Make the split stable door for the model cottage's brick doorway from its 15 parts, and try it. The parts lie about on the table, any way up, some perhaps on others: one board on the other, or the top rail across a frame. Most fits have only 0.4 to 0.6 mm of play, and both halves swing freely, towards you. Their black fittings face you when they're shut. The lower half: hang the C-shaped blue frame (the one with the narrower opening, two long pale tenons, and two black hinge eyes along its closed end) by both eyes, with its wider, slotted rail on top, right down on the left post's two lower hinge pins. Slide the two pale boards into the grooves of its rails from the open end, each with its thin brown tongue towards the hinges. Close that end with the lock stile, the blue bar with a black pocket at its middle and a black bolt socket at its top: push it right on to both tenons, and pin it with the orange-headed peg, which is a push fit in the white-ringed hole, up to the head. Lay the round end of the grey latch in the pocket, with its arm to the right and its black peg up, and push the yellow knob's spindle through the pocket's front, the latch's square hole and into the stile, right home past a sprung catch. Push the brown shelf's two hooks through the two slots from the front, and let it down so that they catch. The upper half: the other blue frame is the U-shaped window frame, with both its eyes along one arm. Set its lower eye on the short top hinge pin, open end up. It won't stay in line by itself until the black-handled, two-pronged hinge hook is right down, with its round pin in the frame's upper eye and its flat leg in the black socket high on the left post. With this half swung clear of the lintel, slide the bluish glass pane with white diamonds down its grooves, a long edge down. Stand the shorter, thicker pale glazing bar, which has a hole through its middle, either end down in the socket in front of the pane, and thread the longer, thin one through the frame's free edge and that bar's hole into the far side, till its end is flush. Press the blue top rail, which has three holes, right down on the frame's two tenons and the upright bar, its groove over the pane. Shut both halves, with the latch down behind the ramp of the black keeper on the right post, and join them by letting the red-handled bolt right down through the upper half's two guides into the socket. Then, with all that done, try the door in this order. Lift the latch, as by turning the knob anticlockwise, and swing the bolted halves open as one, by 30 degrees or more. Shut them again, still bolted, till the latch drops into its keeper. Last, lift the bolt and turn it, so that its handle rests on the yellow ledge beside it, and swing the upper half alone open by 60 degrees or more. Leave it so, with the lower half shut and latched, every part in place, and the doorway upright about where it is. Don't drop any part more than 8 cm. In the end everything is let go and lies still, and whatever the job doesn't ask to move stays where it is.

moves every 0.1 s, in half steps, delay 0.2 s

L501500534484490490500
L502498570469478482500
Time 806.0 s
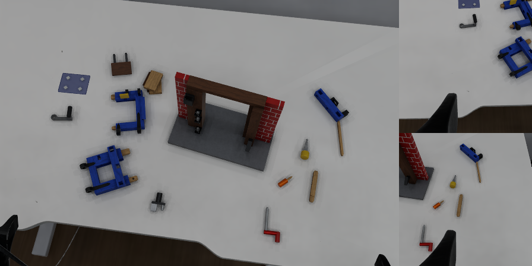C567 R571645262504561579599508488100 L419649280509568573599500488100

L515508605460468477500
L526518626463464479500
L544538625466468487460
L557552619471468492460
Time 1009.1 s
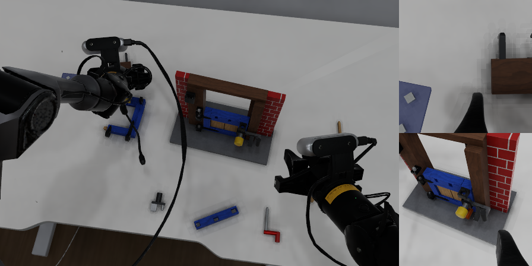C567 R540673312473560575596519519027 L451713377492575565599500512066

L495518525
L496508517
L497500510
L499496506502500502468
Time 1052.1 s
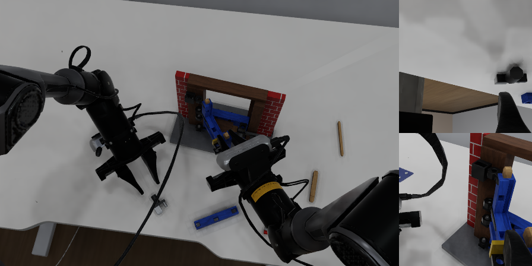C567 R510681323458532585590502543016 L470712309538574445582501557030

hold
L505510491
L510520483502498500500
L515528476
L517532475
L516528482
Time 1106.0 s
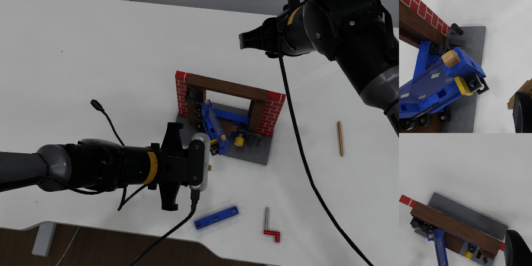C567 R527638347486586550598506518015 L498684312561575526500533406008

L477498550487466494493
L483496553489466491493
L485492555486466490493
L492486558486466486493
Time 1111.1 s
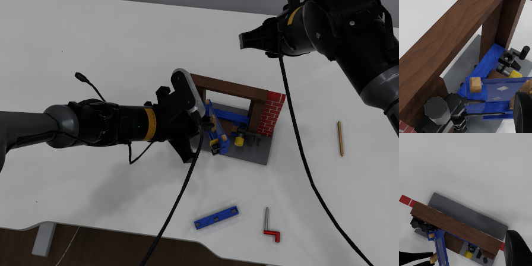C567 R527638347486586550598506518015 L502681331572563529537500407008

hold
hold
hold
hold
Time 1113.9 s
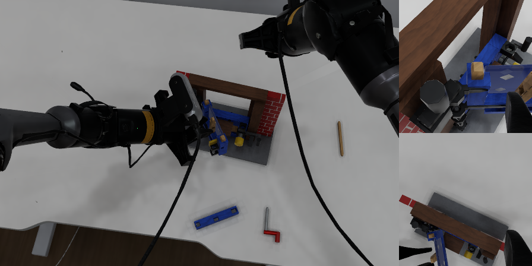C567 R527638347486586550598506518015 L501685331572563528537500407019

L468462488
L464460487
L476472489
L489484493
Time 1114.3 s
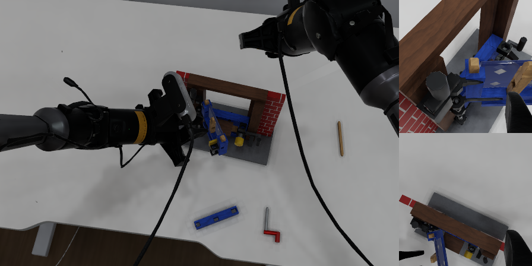C567 R527638347486586550598506518015 L497680330572563529537501407019

L496494499
L498496500
L498494500
L500494498
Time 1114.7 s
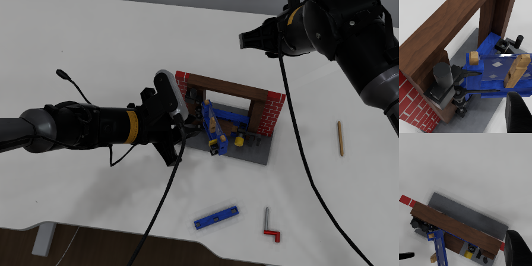C567 R527638347486586550598506518015 L495678329572563529536501407019

hold
hold
hold
hold
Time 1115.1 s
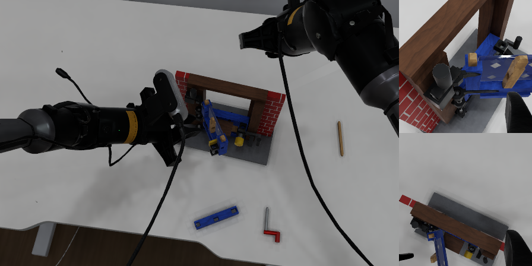C567 R527638347486586550598506518015 L495678329573563529536501407019

R519530505496502499500 L488522473508522497500
R536560513493504495500 L476542445514544496500
R558594514489506493500 L470548413522564487500
R571612514487506492500 L467544394526572480500
R578618507485506494511 L471516391530564468500
R579616501485508494511 L474494397531556459500
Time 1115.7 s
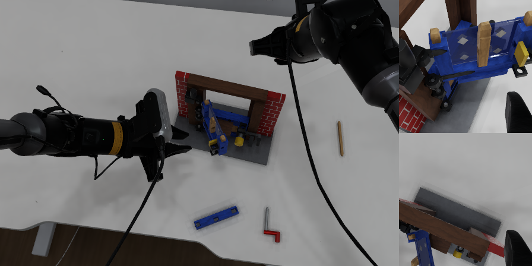C567 R535651348490589545599504514015 L490684317581557512510507401019

R580614491485508496506 L486488431522534469500
R581612485485508496500 L495490464514518482500
R581610475485508496500 L500498488505506493500
R582608468485508496500 L501502496
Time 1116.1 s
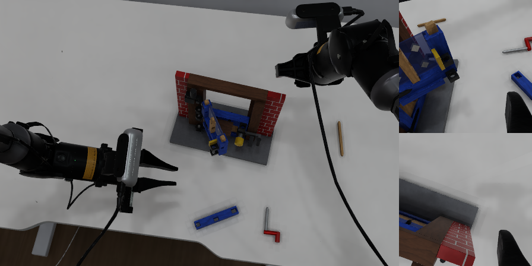C567 R549670347495593536600502508025 L486683305591541499490521403019

R581606458486508498500 L501504496
R580602451486510498500 L501504494
R575596443486510498500 L501502496
R572590439486510498500
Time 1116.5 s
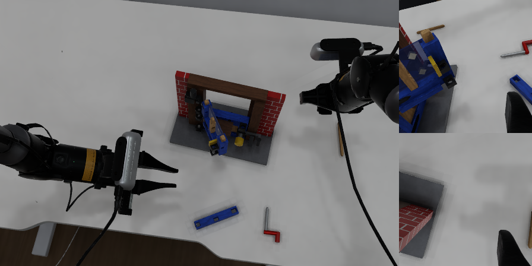C567 R563688340498596528600501501025 L486683305591541499489522403019

R557578446488508500500
R546566451490506499500
R527558474494504501500
R513554492
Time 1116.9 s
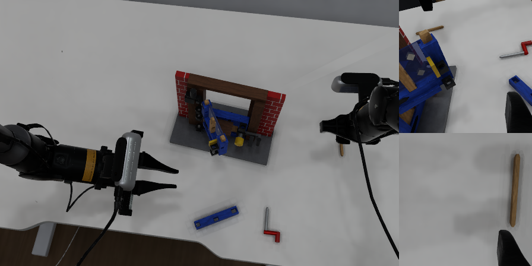C567 R573700332500598521600500496025 L486683305591540498489522403019

R504536499
R500518500
R500506498
hold
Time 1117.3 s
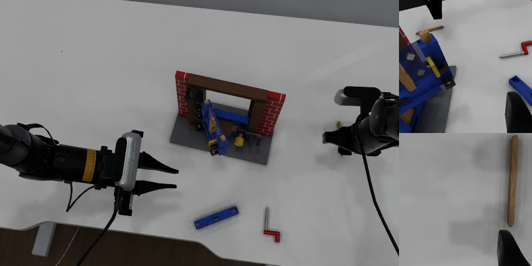C567 R575708330500598519600501494025 L486683305592540498489522403019

R499502496
R499502496
R499502496
hold
hold
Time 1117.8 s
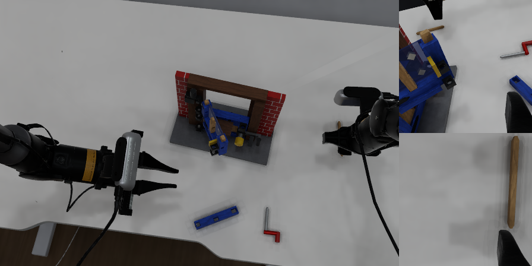C567 R575708330500598519600501494025 L486683305592540499489522403019

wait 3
R501514504
R501530506
R499538510
R500538514
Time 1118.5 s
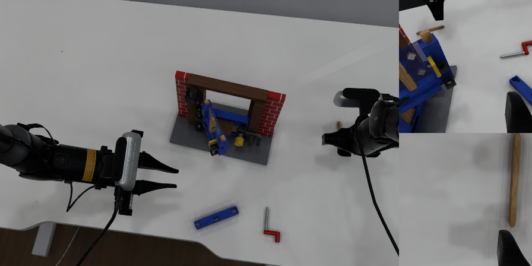C567 R575711329500598518600501494025 L486683305592540499489522403019

R500532516
R499524520
R499512520
R499502518
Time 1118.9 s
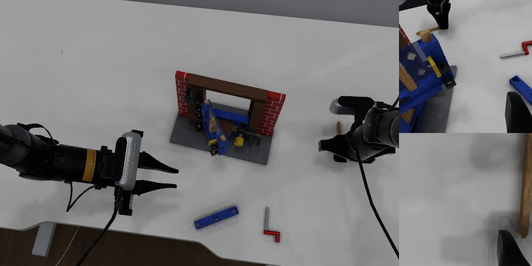C567 R575717329500599517600501494025 L486683305592540499489522403019

R498496516504500499475
R498496514504500499475
R500496512504500499489
R500496512
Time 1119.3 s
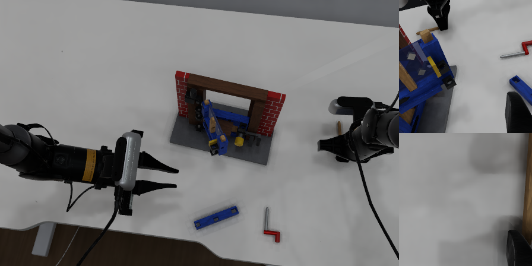C567 R575718330500599517600501494008 L486683305592540499489522403019

R498496512
R499496508
R499498504
hold
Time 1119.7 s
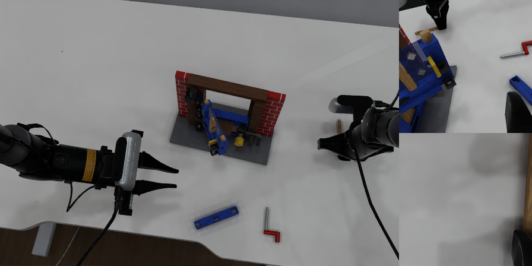C567 R575718331500598519600501494004 L486683305592540499489522403019

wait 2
R500478500
R500456500
R480446471500496500497
R461448439498492500497
R426458415492486501497
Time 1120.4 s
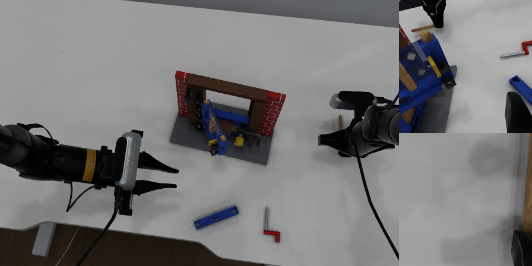C567 R575714332500598521600501493004 L486683305592540499489522403019

R401462413490482503497
R383458431492478503497
R377456442492476501497
R377454442492476499497
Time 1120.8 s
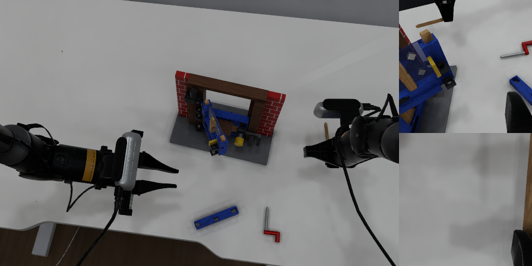C567 R562706322497598520600502501004 L486683305592540499489522403019

R380452438492476497497
R385450431492476497497
R391446428493476495497
R403444427495478495497
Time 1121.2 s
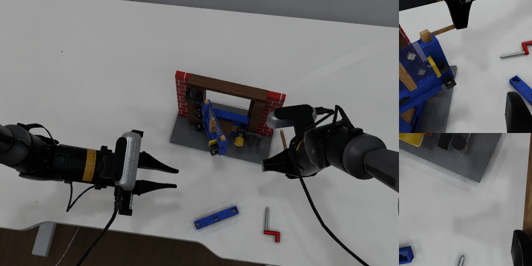C567 R537697313493598517598504517004 L486683305592540499489521403019

R413444427497480494497
R433452437499482494497
R446460449501486494497
R468474484499492494497
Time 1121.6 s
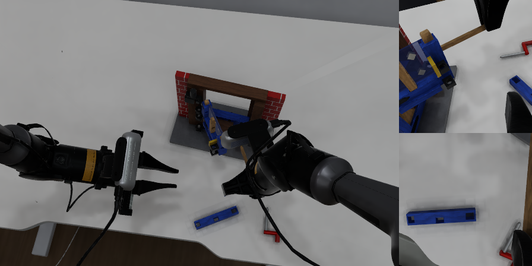C567 R520689302492599515595503530004 L486683305592540499489521403019

R482484515
R497492521
R507502509
R510504503
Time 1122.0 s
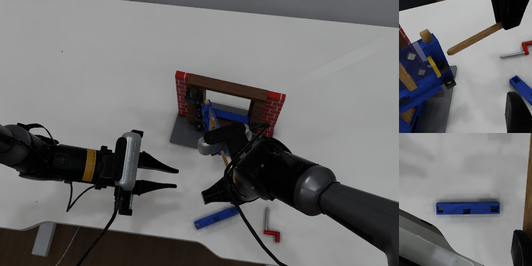C567 R514685302493598516594502533004 L486683305592540499489521403019

R510502501
R510502501
R510502501
R508502501
R506500499
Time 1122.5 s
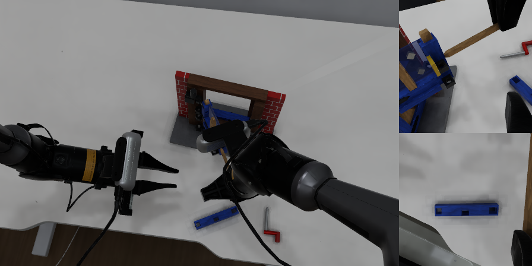C567 R515685302494599515594501533004 L486683305592540499489521403019

hold
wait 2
R505500503504496499497
R509500505506492499497
R511500507506488501497
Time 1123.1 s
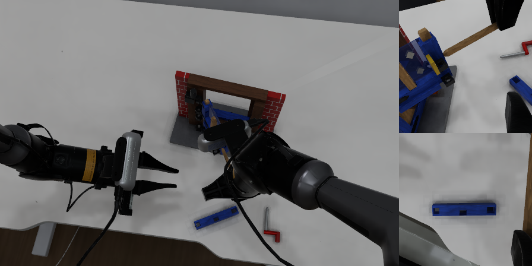C567 R515685302494599515594501533004 L486683305592540499489521403019

R513500506508486501497
R508498503506490501497
R502498502504496501497
hold
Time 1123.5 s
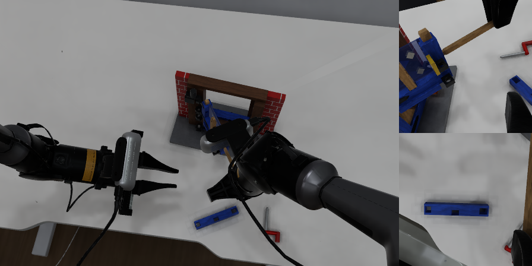C567 R517686303494598517592498539004 L486683305592540499489521403019

hold
hold
hold
hold
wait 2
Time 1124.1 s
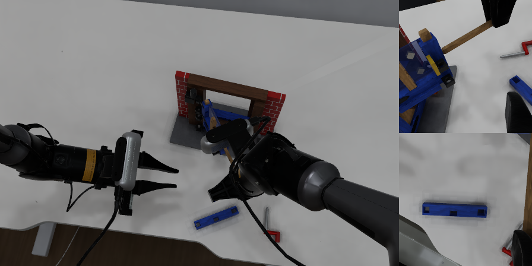C567 R517685303494598517592499540004 L486683305592540499489521403019

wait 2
R498500498500500502506
R495500497500502502500
R495500497
R495500497
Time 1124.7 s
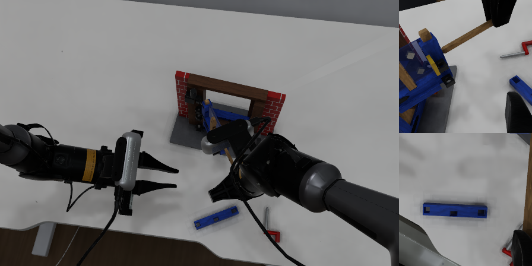C567 R517685303493598518592499540004 L486683305592540499489521403019

R494500499
R494500503
R495500507
R493498509
